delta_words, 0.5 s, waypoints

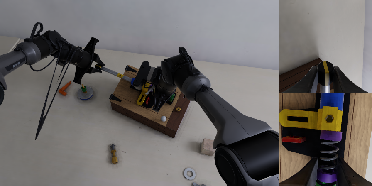R 73 572 431, -7 92 38, 40 -32 86, 23. L -148 575 549, 49 80 35, 39 -56 72, 20. Camera 697, 0 80 60, 100 0 0

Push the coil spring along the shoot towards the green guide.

R left 2 down 1 near 2 tipaway 0 close 23 L right 0 close 20
